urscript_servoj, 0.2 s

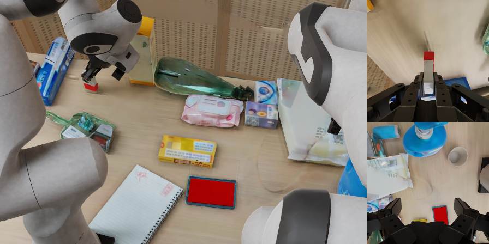R joints -1 -39 0 -154 0 113 44, 327 -254 309, -3 0 -100, -100 0 3, 85. L joints 35 20 -24 -135 69 141 5, 493 402 74, 6 49 -87, -99 14 1, 14. Camera -328 -112 1041, 59 16 -79, 27 -96 0
servoj([-0.0169, -0.6883, -0.0034, -2.6830, 0.0028, 1.9636, 0.7672]) # right
rq_move(0) # right
servoj([0.6056, 0.3408, -0.4210, -2.3481, 1.2093, 2.4681, 0.0943]) # left
rq_move(212) # left

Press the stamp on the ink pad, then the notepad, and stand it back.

servoj([0.6031, 0.3645, -0.4143, -2.3377, 1.2382, 2.4745, 0.0696]) # left
rq_move(255) # left
